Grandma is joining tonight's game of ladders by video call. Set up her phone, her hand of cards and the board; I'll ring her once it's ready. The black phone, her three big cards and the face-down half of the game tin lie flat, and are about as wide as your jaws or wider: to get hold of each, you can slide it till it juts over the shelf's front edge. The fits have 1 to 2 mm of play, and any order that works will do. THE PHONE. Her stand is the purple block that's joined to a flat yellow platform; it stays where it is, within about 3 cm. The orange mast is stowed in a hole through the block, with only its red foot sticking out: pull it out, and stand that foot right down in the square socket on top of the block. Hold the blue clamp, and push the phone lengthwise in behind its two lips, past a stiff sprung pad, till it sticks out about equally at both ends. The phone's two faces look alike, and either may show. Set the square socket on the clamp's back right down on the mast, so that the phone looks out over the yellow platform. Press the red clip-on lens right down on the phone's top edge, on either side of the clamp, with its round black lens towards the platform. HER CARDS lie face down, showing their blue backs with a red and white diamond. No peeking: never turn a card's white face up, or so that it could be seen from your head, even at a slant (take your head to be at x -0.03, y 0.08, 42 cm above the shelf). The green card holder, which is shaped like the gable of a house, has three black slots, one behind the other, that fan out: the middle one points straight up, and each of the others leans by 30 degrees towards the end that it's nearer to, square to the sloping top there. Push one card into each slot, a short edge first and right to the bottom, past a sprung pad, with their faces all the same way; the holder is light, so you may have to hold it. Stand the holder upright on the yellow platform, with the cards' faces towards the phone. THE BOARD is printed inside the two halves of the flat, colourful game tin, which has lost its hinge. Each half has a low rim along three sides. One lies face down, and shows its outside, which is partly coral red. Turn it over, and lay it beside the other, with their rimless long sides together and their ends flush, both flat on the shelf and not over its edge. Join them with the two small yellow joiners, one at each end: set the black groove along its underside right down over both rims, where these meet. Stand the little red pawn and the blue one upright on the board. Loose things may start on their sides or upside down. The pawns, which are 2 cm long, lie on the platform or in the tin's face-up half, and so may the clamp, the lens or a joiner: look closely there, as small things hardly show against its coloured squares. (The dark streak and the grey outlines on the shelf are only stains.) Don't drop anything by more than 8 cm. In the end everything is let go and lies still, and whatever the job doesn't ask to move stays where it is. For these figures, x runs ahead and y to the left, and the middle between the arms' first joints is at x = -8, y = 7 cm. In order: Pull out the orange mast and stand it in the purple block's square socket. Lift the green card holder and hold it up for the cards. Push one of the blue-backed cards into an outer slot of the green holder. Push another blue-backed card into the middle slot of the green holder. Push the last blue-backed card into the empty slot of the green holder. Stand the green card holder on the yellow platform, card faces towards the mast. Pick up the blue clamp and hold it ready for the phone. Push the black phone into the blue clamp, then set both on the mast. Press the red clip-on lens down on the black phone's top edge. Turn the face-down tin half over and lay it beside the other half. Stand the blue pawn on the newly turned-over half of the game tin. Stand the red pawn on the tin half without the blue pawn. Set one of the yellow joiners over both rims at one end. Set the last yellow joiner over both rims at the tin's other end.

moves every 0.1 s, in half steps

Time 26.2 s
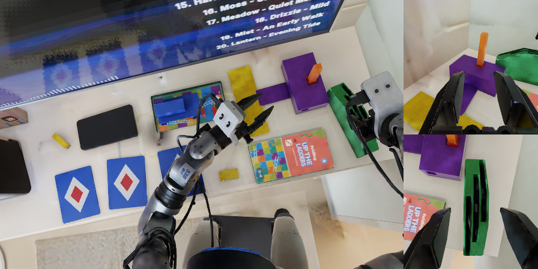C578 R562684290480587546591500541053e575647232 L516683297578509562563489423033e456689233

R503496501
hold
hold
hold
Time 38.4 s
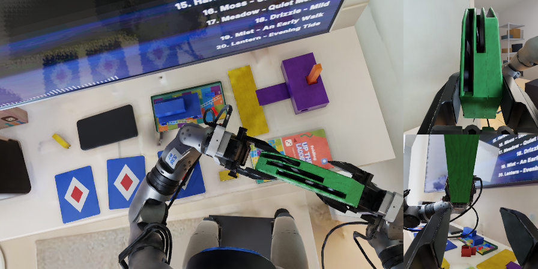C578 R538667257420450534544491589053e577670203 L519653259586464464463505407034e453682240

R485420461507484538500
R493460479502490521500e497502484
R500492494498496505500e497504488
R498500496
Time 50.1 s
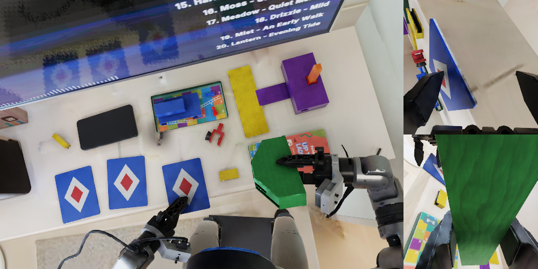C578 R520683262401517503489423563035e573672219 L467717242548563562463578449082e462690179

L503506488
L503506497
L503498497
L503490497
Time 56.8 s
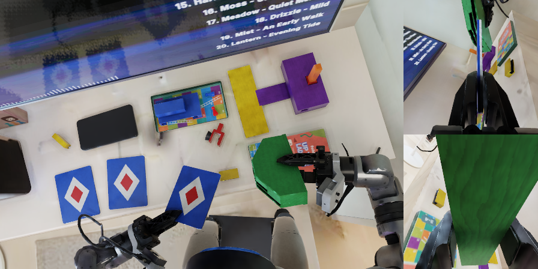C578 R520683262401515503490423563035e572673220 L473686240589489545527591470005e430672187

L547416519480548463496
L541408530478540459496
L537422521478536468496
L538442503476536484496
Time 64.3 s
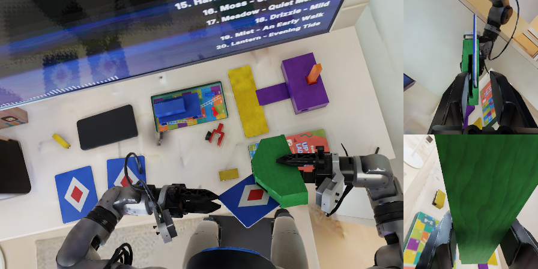C578 R520683262401515503490423562035e572673220 L492678245599484497511578438024e425669219

L424522475497484519540
L429538445491470541540
L435542438494464557540
L441532462503466559524
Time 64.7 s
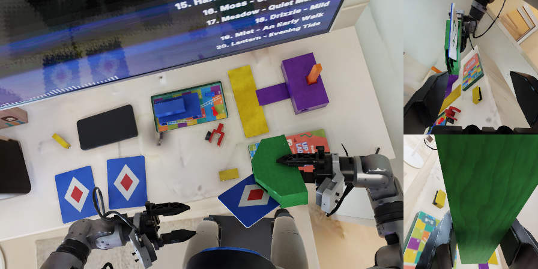C578 R520683262401515503490423563035e572673220 L476687234598509516506569428074e421655203

L435532490510466559512e505428420
L429532511510466561500e514454416
L419536519507464562500
L416542512496462562500
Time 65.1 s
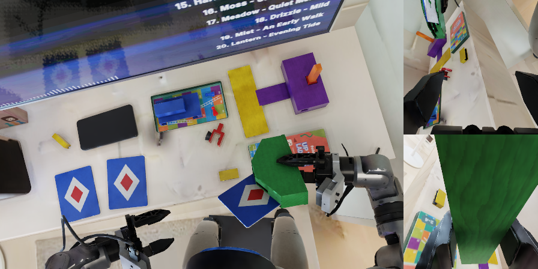C578 R520683262401515503490423563035e572673220 L464694232583542536496570428081e423645189

L415546505492460562500
L414548502489458561500
L409550510489458561500
L405554516487458562500
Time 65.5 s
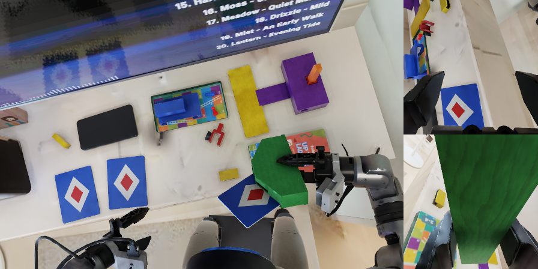C578 R520683262401515503490423563035e572673220 L450701234553569550490563423081e428641181

L398554537485458563500
L393554550483454563500
L423536535487468542500
L459518511493480518500
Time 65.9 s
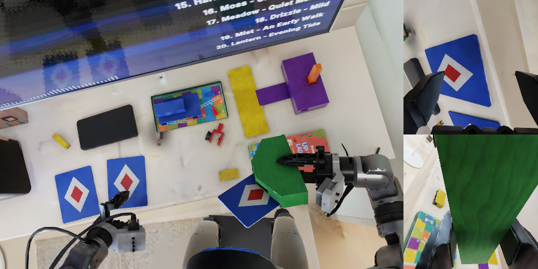C578 R520683262401515503490423563035e572673220 L437708242521582553488556418081e426642182

L481510491493490505500
L490506491496496502500
L492506492e503506492
L494504492
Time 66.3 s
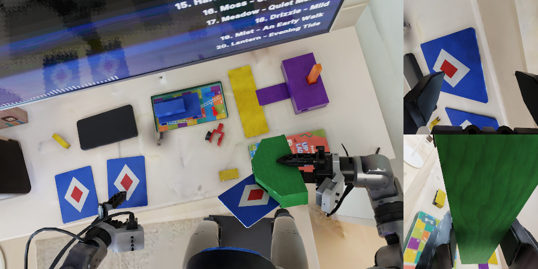C578 R520683262401515503490423563035e572673220 L435709242518583553490555417081e426642182

L495504493
L495504493
L497502497
hold
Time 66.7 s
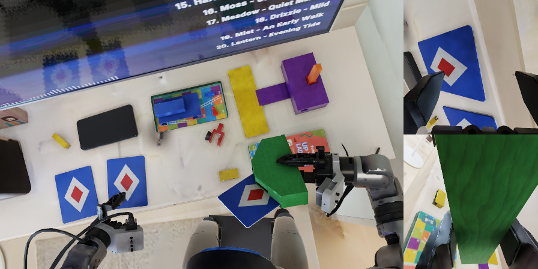C578 R520683262401515503490423563035e572673220 L434709241517584552490554416081e427643182

hold
hold
L500516511
L498532520499498498500
L495538519
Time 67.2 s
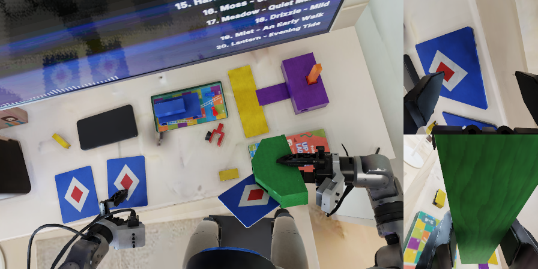C578 R520683262401515503490423563035e572673220 L435712243518584552489554416081e425644184

L492536508
L496520502
L496510502
L499506481
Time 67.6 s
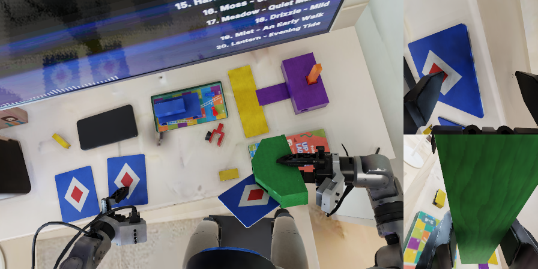C578 R520683262401515503490423563035e572673220 L435715245518583553491555417081e424646186

L504506468
L505506456
L509506455
L510506452
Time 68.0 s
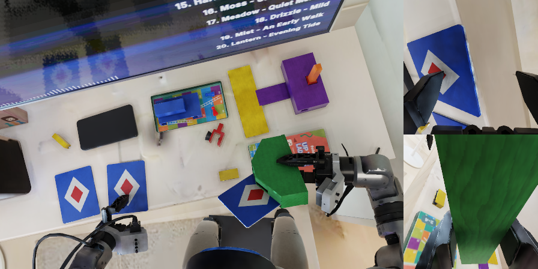C578 R520683262401515503490423563035e572673220 L435715239517582554492556417082e426644183

L512506451
L512506451
L512506456
L511506465
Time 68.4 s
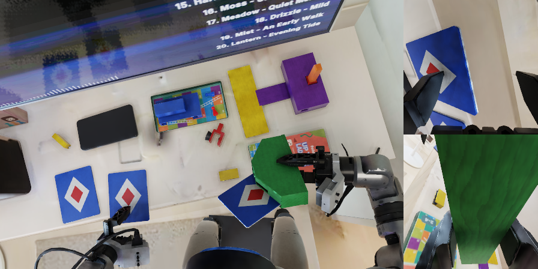C578 R520683262401515503490423563035e572673220 L436715233517582554491556417082e428643179

L510506476
L506506484
L505498487
L505490487
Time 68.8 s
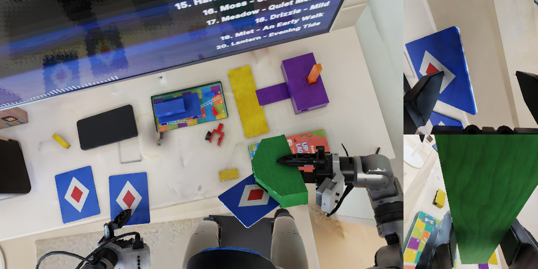C578 R520683262401515503490423563035e572673220 L437715231517583553491555417082e429642178

L505480491
L502470499
L504476505
L504486505
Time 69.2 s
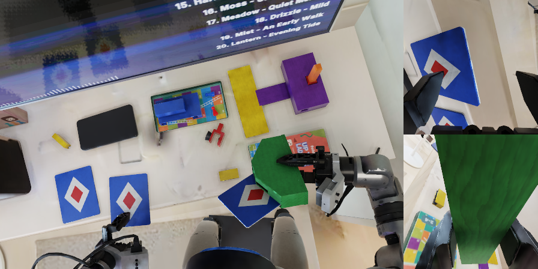C578 R520683262401515503490423563035e572673220 L437711230517584551490553416082e431639177

L503494503
hold
hold
hold
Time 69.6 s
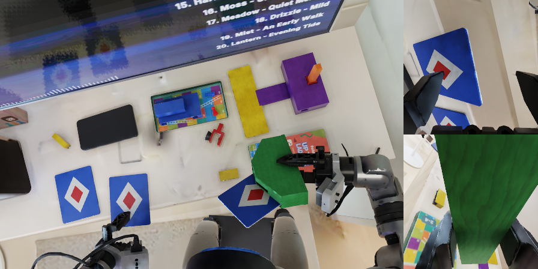C578 R520683262401515503490423563035e572673220 L437711230517584551490553416082e431639176

hold
L502500504515496500500
L502500506531492502500
L502502504541490504460
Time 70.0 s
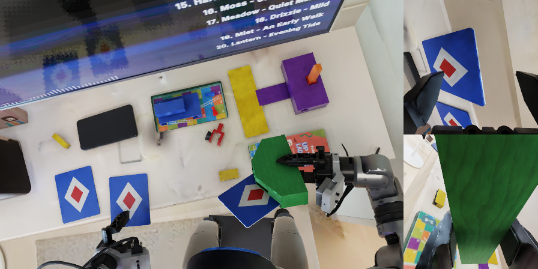C578 R520683262401515503490423563035e572673220 L437710231515577562494563423075e433641173

L501504502541488504460
L503504501540490503462
L504504500540490503482
L506504500540490503493
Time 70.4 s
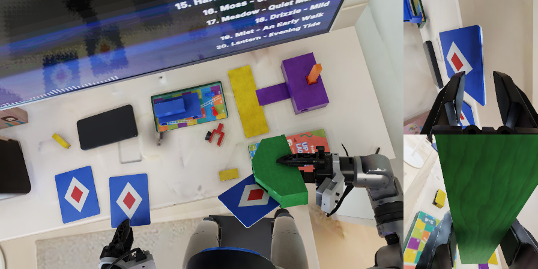C578 R520683262401515503490423563035e572673220 L437710233508558581499581442031e438648168

L506504500541490504500
L507504501541492504500
L506504500540492503500
L508504499540492503500
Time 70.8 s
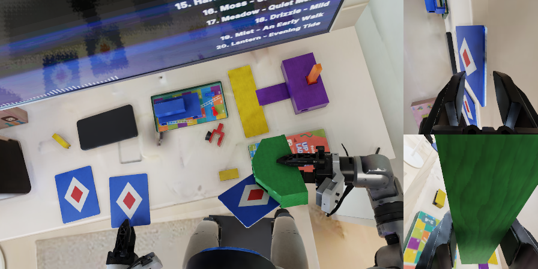C578 R520683262401515503490423563035e572673220 L437709234501537593501593463031e443656165

L508504499540490503500
L509504501538490503500
L509504501538490503500
L508504503534494503500
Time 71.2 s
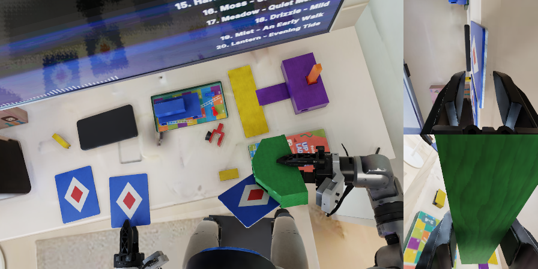C578 R520683262401515503490423563035e572673220 L437709235491510599502600491031e448667165

L507504506529496503500
L507504510516500502500
L507504512
L507502510
